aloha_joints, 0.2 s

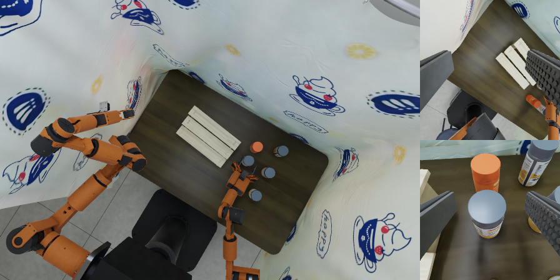R joints 120 -92 -119 -85 -15 70 36, 577 -144 137, 76 -6 -65, -8 -100 -1, 71. L joints 2 104 62 102 74 -146 -153, 460 371 533, 31 2 -95, 63 -76 18, 73. Camera 457 7 1520, 9 5 -100, 51 -86 0
[0.029, 1.823, 1.086, 1.777, 1.292, -2.555, -2.677, 1.00, 2.089, -1.611, -2.078, -1.478, -0.270, 1.229, 0.624, 0.98]

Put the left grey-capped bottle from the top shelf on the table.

done
